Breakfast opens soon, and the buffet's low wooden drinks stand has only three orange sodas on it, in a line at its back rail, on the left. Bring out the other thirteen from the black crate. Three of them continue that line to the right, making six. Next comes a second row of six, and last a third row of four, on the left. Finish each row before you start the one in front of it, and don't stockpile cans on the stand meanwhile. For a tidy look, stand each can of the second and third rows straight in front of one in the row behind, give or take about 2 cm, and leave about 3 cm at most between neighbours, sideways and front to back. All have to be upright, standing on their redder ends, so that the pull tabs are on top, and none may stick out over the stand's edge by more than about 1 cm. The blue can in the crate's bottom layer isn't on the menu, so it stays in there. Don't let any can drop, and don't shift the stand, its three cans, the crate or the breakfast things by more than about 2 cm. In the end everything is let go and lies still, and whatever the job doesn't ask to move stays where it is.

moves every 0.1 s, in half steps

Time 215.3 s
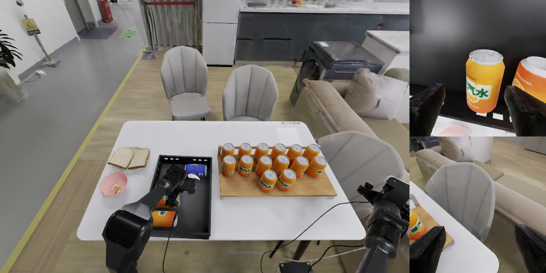C545 R658652333567544560569496427083 L464701355480596517500517401075

L498506493
L498504496
hold
hold
hold
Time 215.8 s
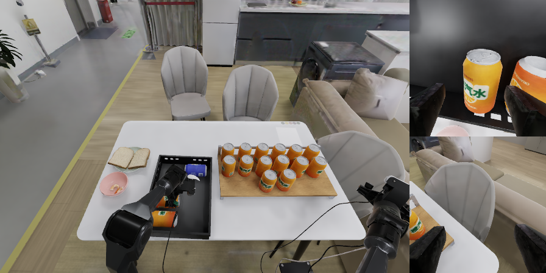C545 R658652333567544560569496427083 L464701354479597516500516401075

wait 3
L489514501494500501500
L477532500488500503500
L474542500485500503500
L478542498484502505500
L488536499488502503500
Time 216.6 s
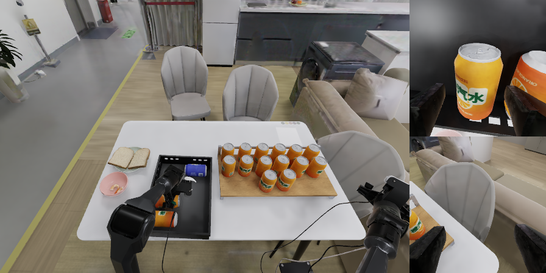C545 R658652333567544560569496427083 L459708354477597507502508400075

L496530502490504503500
L499526504493504502500
L501522506493504502500
L500520503493502502500
L500518503493502502500
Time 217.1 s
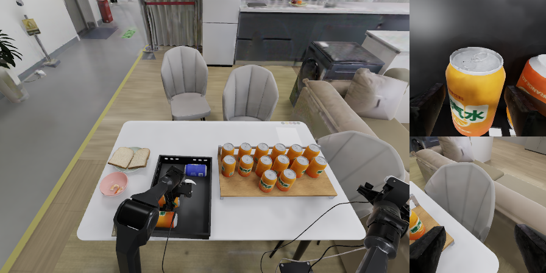C545 R658652333567544560569496427083 L459714354475597501502502400074

L500514503494502501500
L499512502494502501500
L499510502
L500508503
hold
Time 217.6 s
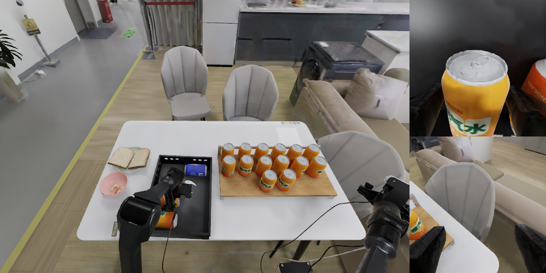C545 R658652333567544560569496427083 L458717354475597499502499400074

hold
hold
L502496501
L502496501
L502496501499502502460
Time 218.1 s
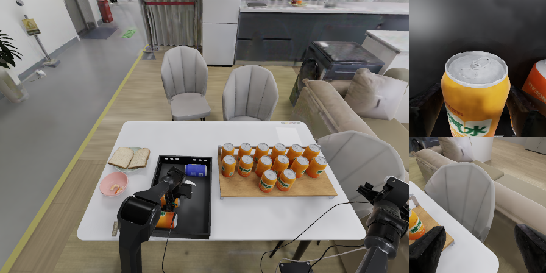C545 R658652333567544560569496427083 L459717354475597499501499400070

L502496501499502502460
L500498500499500502460
L500498500500500500460
L500498500500500500460
L500482500503500500490
L500468503508500499490
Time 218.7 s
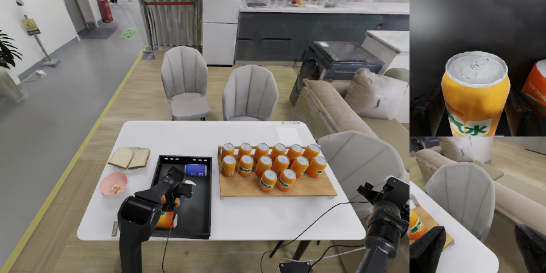C545 R658652333567544560569496427083 L459717354475597499501499400065

L500448503515500497490
L499430504521500493490
L498422503523500493490
L499420502525500494490
L499424502523500493490
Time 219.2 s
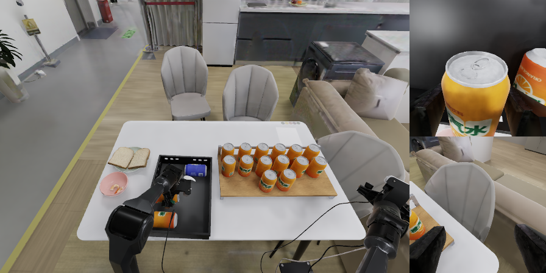C545 R658652333567544560569496427083 L459704355479597511501511401065

L498428503523500493490
L498450503516500495490
L498472506511500499490
L498488506507500498490
L499492507507500498490
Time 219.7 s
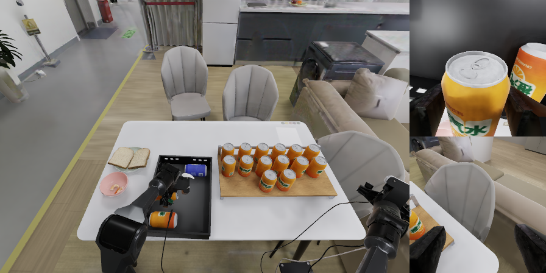C545 R658652333567544560569496427083 L459698354480597516501516401065

L499492507507500498490
L501490508508500499490
L500492510507500498490
L501494508
L501496508
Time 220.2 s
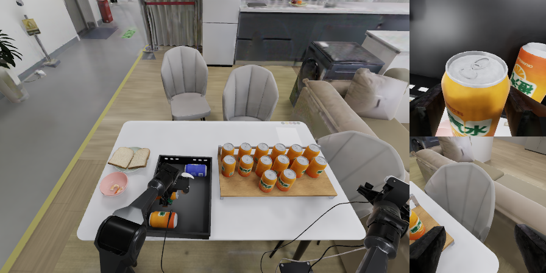C545 R658652333567544560569496427083 L459697354481597518502518402065

L501498506
hold
hold
hold
hold
L519490508508500493490
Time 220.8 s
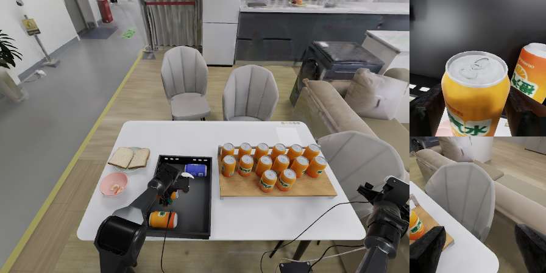C545 R658652333567544560569496427083 L459697354481597518502519402065

L540482513515498487490
L561470519523496477490
L577464519528496471490
L584460519529496466490
L587458519527496465490
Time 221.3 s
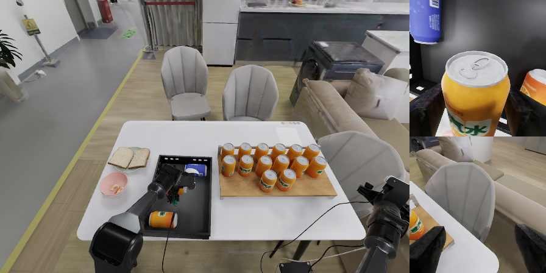C545 R658652333567544560569496427083 L469691358494594533509533406065

L587456519525496464490
L587454519525496461490
L588450520526496460490
L591446520526496460490
L591442520526496457490
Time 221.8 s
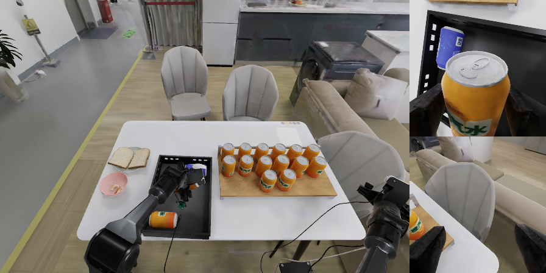C545 R658652333567544560569496427083 L483683360512588546520543412065

L591438520524496456490
L592434521526496454490
L594430522526494454490
L596426524525494451490
L594422525524494450490
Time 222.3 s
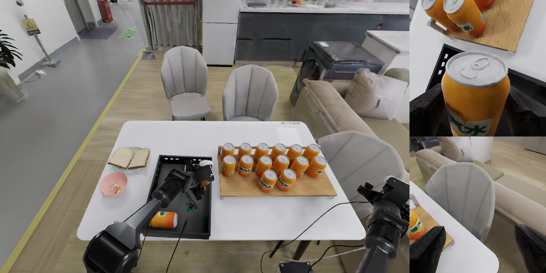C545 R658652333567544560569496427083 L498677361529579554534544417065

L596416526523494447490
L598412528524494446490
L599412529523494444490
L601414530521492443490
L600414527521490440490
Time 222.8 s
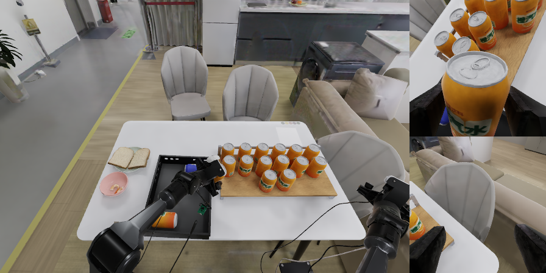C545 R658652333567544560569496427083 L513670363546566559548538421065

L599410526521490438490
L597410525520490435490
L597408525519488433490
L595418531518486438490
L593426534517484439490
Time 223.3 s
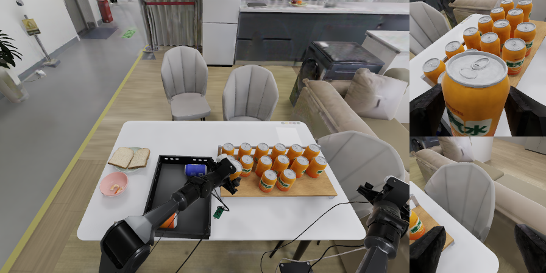C545 R658652333567544560569496427083 L531667365560550563562522424065

L586442539516484444490
L579452541515484448490
L573460544516484454490
L568464543518486461490
L561466539518486463490
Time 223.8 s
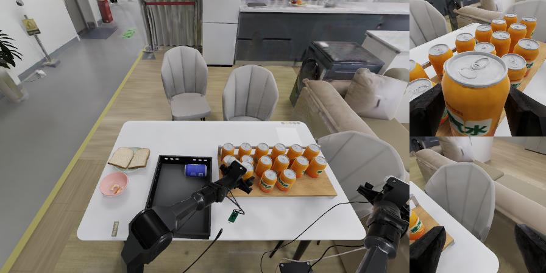C545 R658652333567544560569496427083 L546677370562542566570507429065

L553470536520486465490
L543472533521488466490
L537476531521488466490
L530472526523490470490
L528462519525494471490
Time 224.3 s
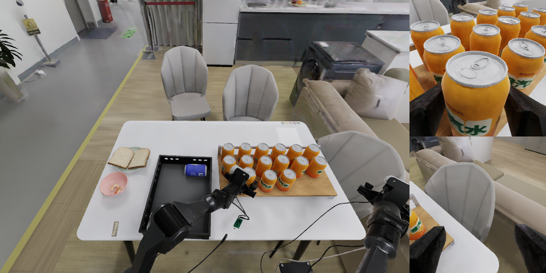C545 R658652333567544560569496427083 L551691373560541568575501434065

L523448516525496474490
L520438513527498475490
L517436511526498477490
L517442508524498478490
L514448505522498482490
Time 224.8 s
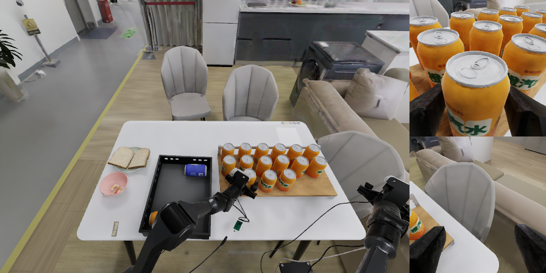C545 R658652333567544560569496427083 L553695375561535570576499435066

L512450504521498483490
L510454503519500485490
L512460501517500485490
L510466500515500487490
L510470500515500487490
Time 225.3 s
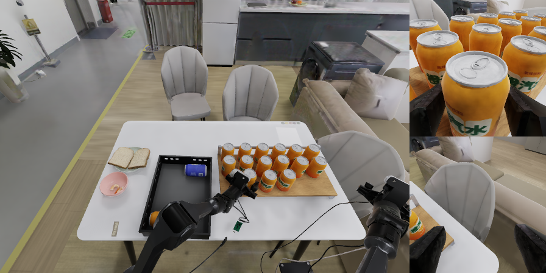C545 R658652333567544560569496427083 L554695375562532571576499435065

L508470499514500488490
L508468499513500490490
L508468499512500491490
L507468498512500491490
L507468498512500491490
L507468501512500491490
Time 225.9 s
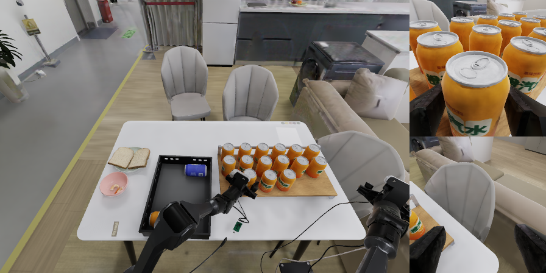C545 R658652333567544560569496427083 L554696375563530572576499435065

L507470501512500491490
L506472499509500492490
L506472499508500493490
L504474501506500495490
L504476501506500495490
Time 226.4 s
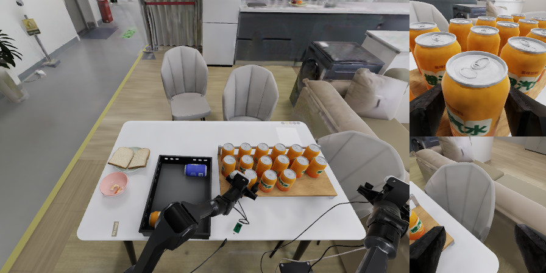C545 R658652333567544560569496427083 L554696375563528572575499434065

L502476504504500495490
L501478506504498495490
L499480507504498495490
L499480507
L498482506
L499484504
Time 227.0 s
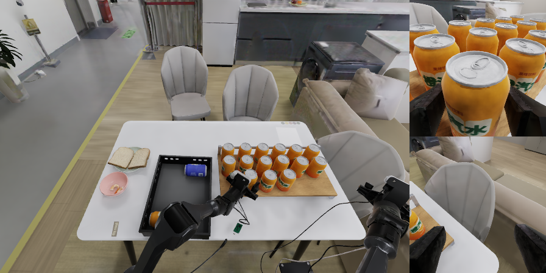C545 R658652333567544560569496427083 L555695374563527572575499434065

L499486504
L499490504
L499494504
hold
hold
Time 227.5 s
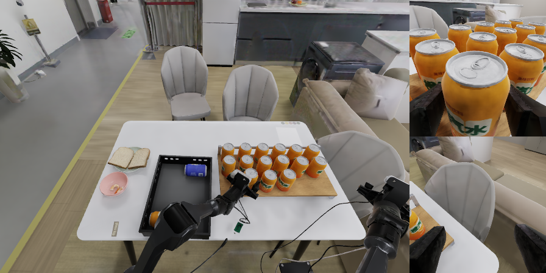C545 R658652333567544560569496427083 L555693375564526573575499434065

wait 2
L501510498
L503520500
L503526500
L503532500
L501528498499500502519
L501520498499500502519
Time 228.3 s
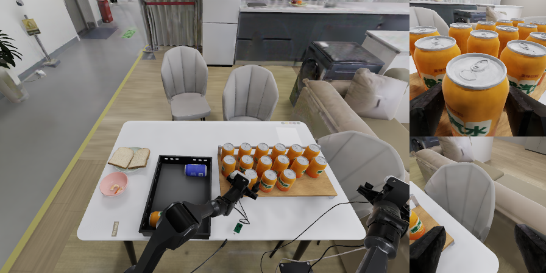C545 R658652333567544560569496427083 L555694376563523574576500435075

L502516497497500500515
L499534492492502507500
L499552489489502511500
L499556489487502510500
L497554490487502510500
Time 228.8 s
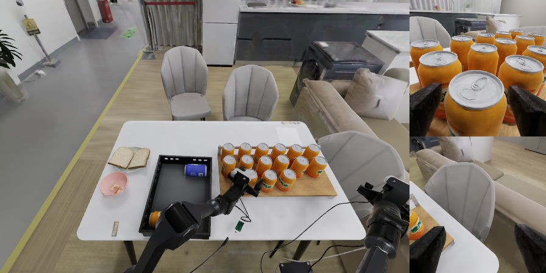C545 R658652333567544560569496427083 L556691376564519575576499435083

L482540474488502509500
L467520457491502508500
L453500446492500504500
L450480444496500499500
L441480452489496494500
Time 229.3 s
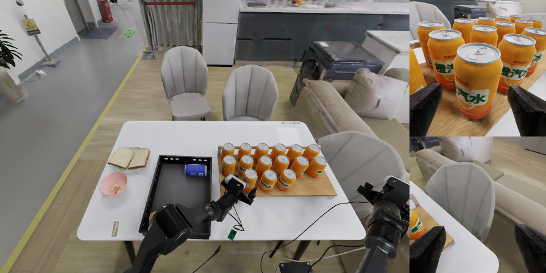C545 R658652333567544560569496427083 L547694367563528573576498435083

L433486459483494492500
L430490473473488489500
L425496485465484490500
L424504497459482491500
L424510500456480491500
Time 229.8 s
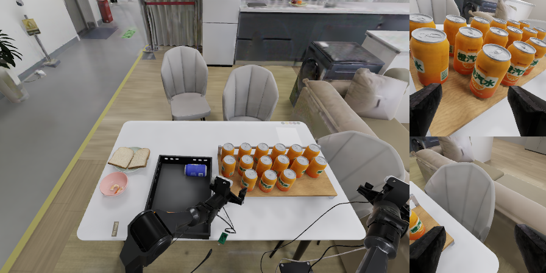C545 R658652333567544560569496427083 L533688362559537572581479445083

L426514498455478490494
L427516496453478492494
L426520494453478492500
L425524490454478494500
L422528483454476494500
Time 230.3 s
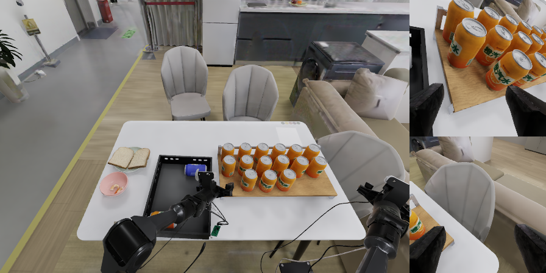C545 R658652333567544560569496427083 L519686361552551569585458468078

L422530477455476496500
L421532472455474496500
L420534469455474496500
L419534465455472493500
L418536462453470492500
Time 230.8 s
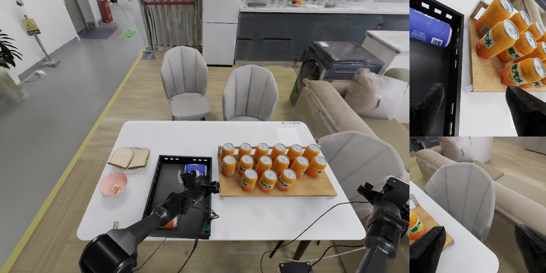C545 R658652333567544560569496427083 L503685356544564564584447496078

L422536457455468493500
L423536453453466492500
L424534451456466491500
L422534450458466493500
L427538451456466491500
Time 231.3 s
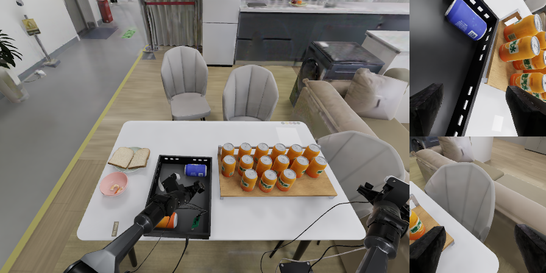C545 R658652333567544560569496427083 L488682348536572559575440527078

L431540452456466491500
L437546454455464493500
L442550455453464492500
L445558460451462492500
L447562461451464495500
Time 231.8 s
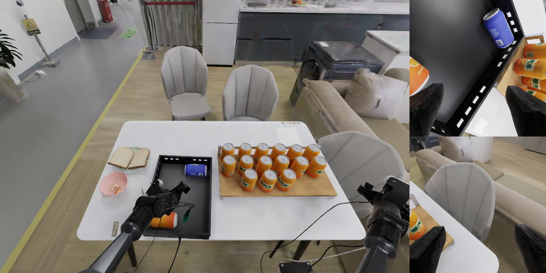C545 R658652333567544560569496427083 L476683342529579553558441556078

L451564465449464494500
L453564466449466494500
L456566469448466495500
L460566469448466495500
L464570472446464494500
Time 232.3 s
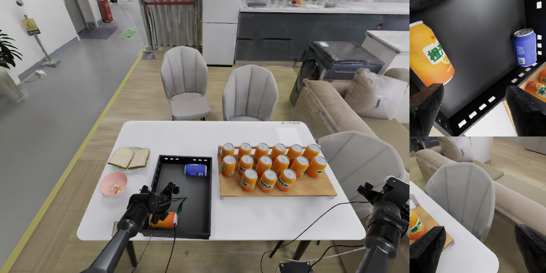C545 R658652333567544560569496427083 L467687339522588543538452579078

L464570472444464494500
L464570472444466494500
L468568470446470494500
L476562469452478496500
L483558467455482496500
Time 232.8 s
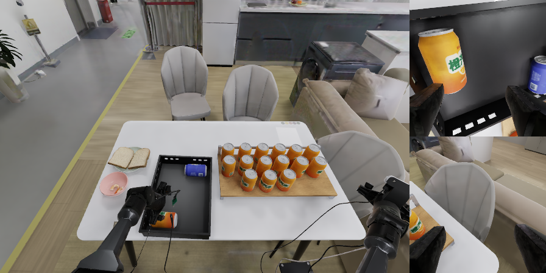C545 R658652333567544560569496427083 L460693338518593531517466592078

L486554466458484495500
L487552465458486495500
L490550464460488497500
L490550464460488497500
L491550463458488495500
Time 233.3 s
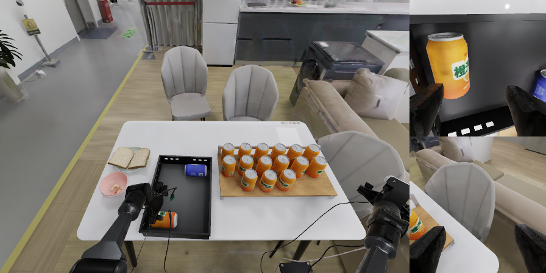C545 R658652333567544560569496427083 L458696338517595525507474596078

L489548461460488497500
L495544461462492496500
L499540462467496497500
L499538462470500497500
L502536461470500497500
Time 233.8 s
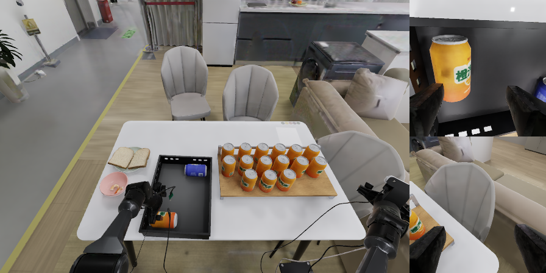C545 R658652333567544560569496427083 L457697338516596522503477597078

L502536461470500497500
L502536461470502497500
L501530466474500498500
L502518474482500497500
L503510482490500497500
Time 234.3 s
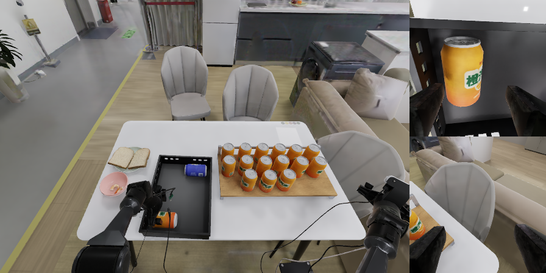C545 R658652333567544560569496427083 L456701335517598512503487599078

L503506490494500498500
L503504492
L504502495
L502502497
hold
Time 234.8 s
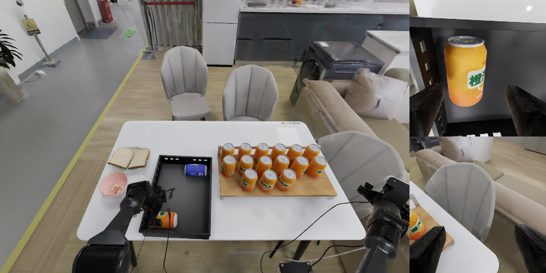C545 R658652333567544560569496427083 L457701334517598511502489599078

hold
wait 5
L501516496492502501500
L503532492484502501500
L503540492482502501500
L503538492484502501500
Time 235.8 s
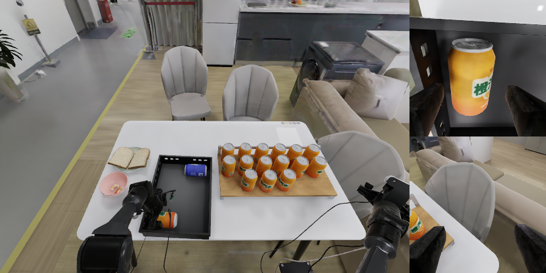C545 R658652333567544560569496427083 L457707333518598502502498600078

L504532495486502502500
L505528496487502500500
L505526496489502501500
L504522501492502501500
L506518499492502501500
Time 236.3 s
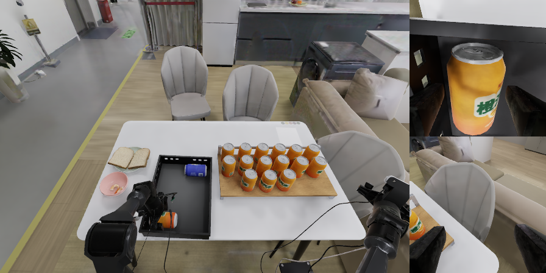C545 R658652333567544560569496427083 L457713332518598493502507600077

L504516498492502501500
L504514498492502501500
L504512498493502499500
L506508499494502501500
L506504499
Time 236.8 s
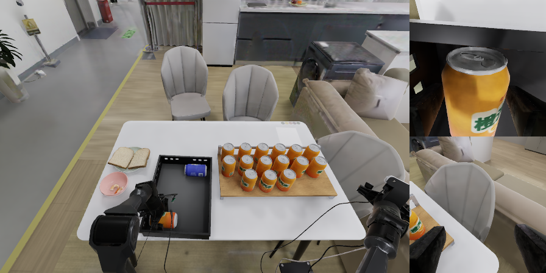C545 R658652333567544560569496427083 L457717331518598488502512599077

L506500499
L506498499
L506496499
L504496498
L503496500
L503496500499500502460
L503496500497500500460
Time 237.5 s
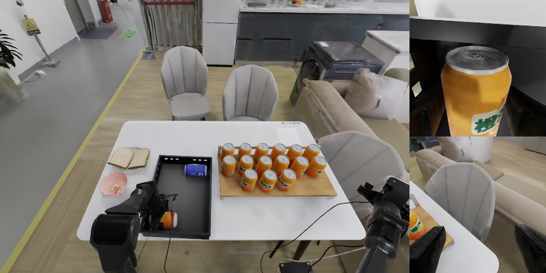C545 R658652333567544560569496427083 L457717331517598487502513599066

L503496500499500502460
L500496500500500500460
L500496500500500500460
L500482503506502499490
L501468506511500499490
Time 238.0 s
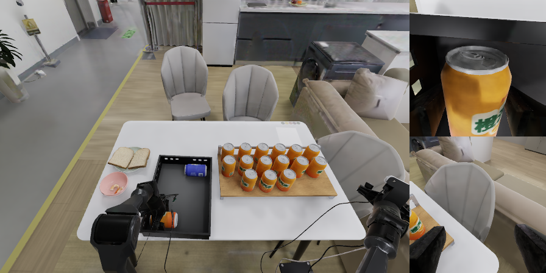C545 R658652333567544560569496427083 L458717331517598488502512599066

L501448508521500499490
L500434510528500499490
L498428509531500499490
L498426509533500500490
L497430508533500500490
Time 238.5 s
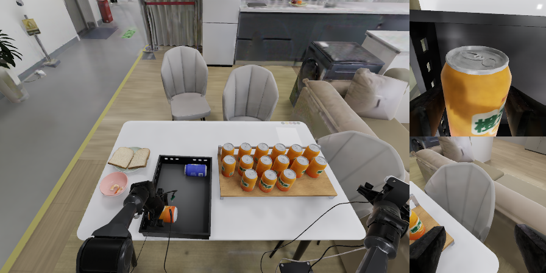C545 R658652333567544560569496427083 L458704333518598506503494600066

L497432510533498500490
L495456509523498500490
L494478511514498501490
L496492512509498502490
L495496514507498501490
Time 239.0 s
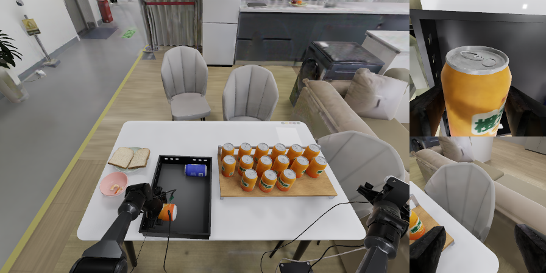C545 R658652333567544560569496427083 L458697332518597514503485599066

L496494515508498499490
L496494515508498499490
L497494513507500501490
L499496512507498501490
L500496510
L499498507
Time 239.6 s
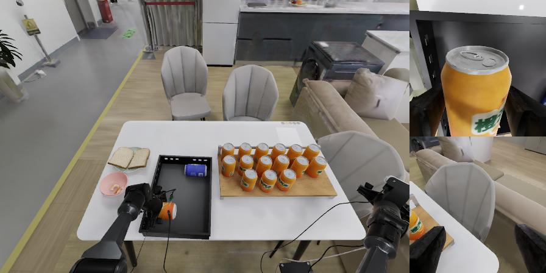C545 R658652333567544560569496427083 L458697333517597516503483598066

hold
hold
hold
hold
L505486516512504501490
L510474533523510503490
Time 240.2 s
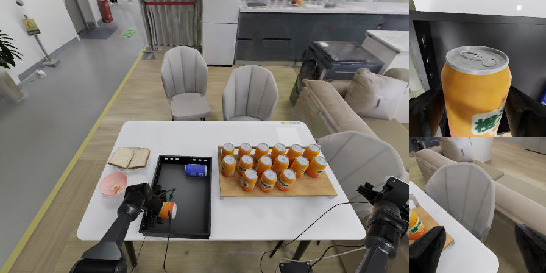C545 R658652333567544560569496427083 L458696334517597519503480598066

L516458551535514504490
L523448561542518505490
L528436565548518504490
L530426569552518505490
L533420569552518505490
